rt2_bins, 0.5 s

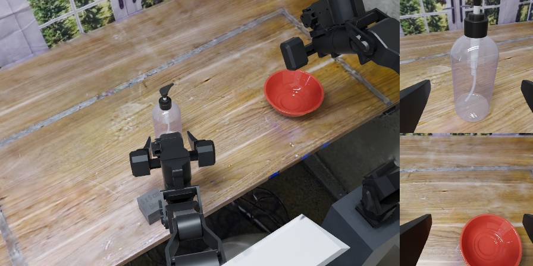R 344 -251 281, 77 0 -64, -1 -100 -1, 86. L 373 89 132, 89 -38 -25, -40 -92 0, 86. Camera -187 364 1021, 49 -31 -81, -55 -84 -1

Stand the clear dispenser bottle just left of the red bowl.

0 124 128 128 128 128 128 0 146 120 118 128 128 128 0
